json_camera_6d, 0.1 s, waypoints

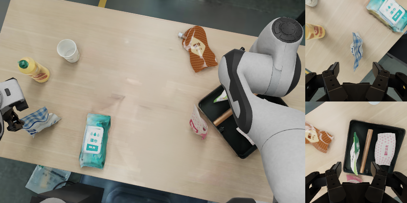R 313 -94 1051, 4 21 98, 74 65 -16, 58. L -433 36 1038, 0 19 98, 44 88 -17, 66. Camera 1300, 0 -19 -98
{"right": {"position": [0.313, -0.094, 1.051], "rotation": [0.667, -0.734, 0.131, 0.744, 0.647, -0.164], "gripper": 0.058}, "left": {"position": [-0.433, 0.036, 1.038], "rotation": [0.896, -0.436, 0.083, 0.444, 0.880, -0.170], "gripper": 0.066}}

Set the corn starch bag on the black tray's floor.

{"right": {"position": [0.312, -0.085, 1.047], "rotation": [0.669, -0.727, 0.154, 0.742, 0.645, -0.182], "gripper": 0.058}, "left": {"position": [-0.433, 0.036, 1.038], "rotation": [0.894, -0.440, 0.087, 0.449, 0.877, -0.171], "gripper": 0.066}}
